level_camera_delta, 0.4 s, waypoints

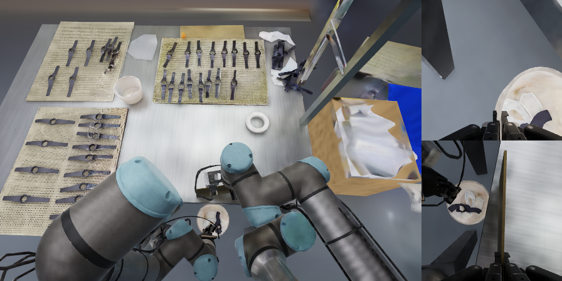R 69 779 169, 4 100 0, -16 0 99, 4. L -36 1033 15, -5 94 34, 58 -26 78, 5. Camera 968, -1 91 41, 100 1 0

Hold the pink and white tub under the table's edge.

R540470650509452507496 L500470470500501499495
